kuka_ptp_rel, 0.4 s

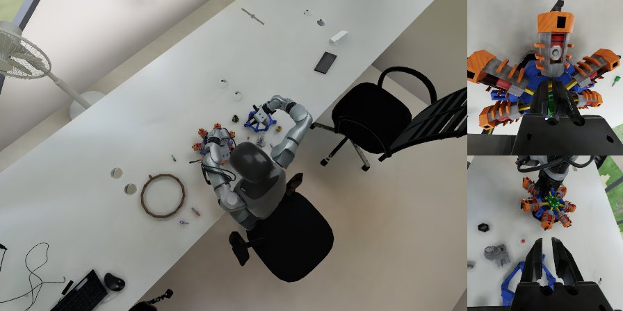R joints -55 -91 74 21 48 -52 55, 257 -212 148, 24 74 -63, 93 2 38, 13. L joints -111 2 -123 53 0 -56 -55, 281 -12 58, 7 20 -98, 38 90 21, 7. Camera -76 196 1235, 23 -20 -95, -68 -74 -1

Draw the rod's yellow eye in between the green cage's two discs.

R: GRIP(13.7)
L: PTP_REL {A1 6.06, A2 -7.23, A3 0.02, A4 20.34, A5 -5.45, A6 -11.96, A7 -9.12}
L: GRIP(0.0)
